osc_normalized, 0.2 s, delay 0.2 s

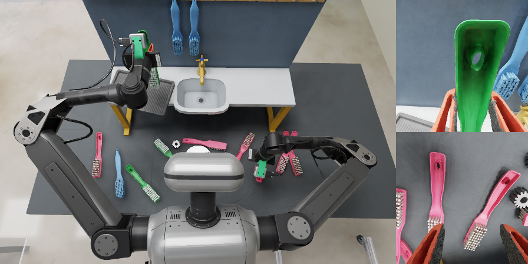R 298 -254 160, 4 3 -100, 21 98 4, 51. L 567 176 551, 96 -3 -27, -1 -100 7, 26. Camera -17 24 1172, 41 -2 -91, -2 -100 1

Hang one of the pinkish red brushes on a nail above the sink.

[0.005, -0.082, -0.114, -0.028, 0.006, -0.068, -0.05, 0.114, 0.059, 0.154, 0.018, -0.131, 0.000, 1.00]
